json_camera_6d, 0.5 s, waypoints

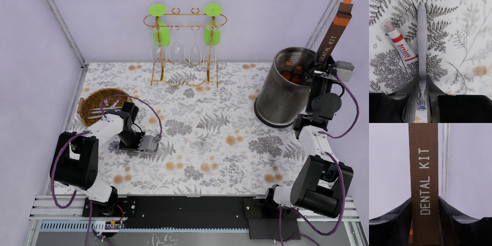R 450 -217 762, 21 -98 -2, 97 21 -13, 34. L -225 112 1010, 20 53 82, -20 84 -50, 9. Camera 943, -1 -50 -86
{"right": {"position": [0.450, -0.217, 0.762], "rotation": [-0.128, -0.010, -0.992, 0.970, 0.207, -0.128], "gripper": 0.034}, "left": {"position": [-0.225, 0.112, 1.010], "rotation": [0.959, 0.061, -0.276, -0.196, 0.845, -0.498], "gripper": 0.009}}

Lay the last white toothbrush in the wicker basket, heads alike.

{"right": {"position": [0.451, -0.218, 0.760], "rotation": [-0.127, -0.007, -0.992, 0.970, 0.206, -0.126], "gripper": 0.024}, "left": {"position": [-0.226, 0.115, 1.010], "rotation": [0.960, 0.058, -0.274, -0.195, 0.841, -0.505], "gripper": 0.000}}
